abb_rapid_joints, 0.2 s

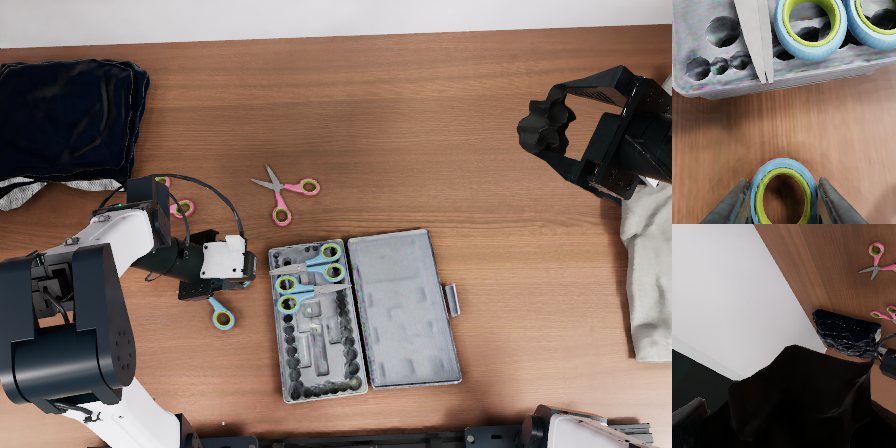R joints -12 79 99 -71 -39 108, 325 -211 387, 61 51 -60, -79 41 -46, 68. L joints 7 108 53 -42 35 102, 277 185 22, -3 -59 -81, -100 5 -1, 30. Camera 29 33 896, 36 -1 -93, -4 -100 0
T_ROB_R: MoveAbsJ [-12.2,78.6,99.0,-70.6,-39.1,107.7], vmax, fine, tool0;
T_ROB_R: g_MoveTo 67.9;
T_ROB_L: MoveAbsJ [6.6,108.1,53.2,-41.8,35.0,102.5], vmax, fine, tool0;
T_ROB_L: g_MoveTo 30.3;

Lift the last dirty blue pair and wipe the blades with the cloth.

T_ROB_R: g_MoveTo 27.7;
T_ROB_L: MoveAbsJ [6.9,110.8,53.9,-41.7,36.6,104.4], vmax, fine, tool0;
T_ROB_L: g_MoveTo 0.0;
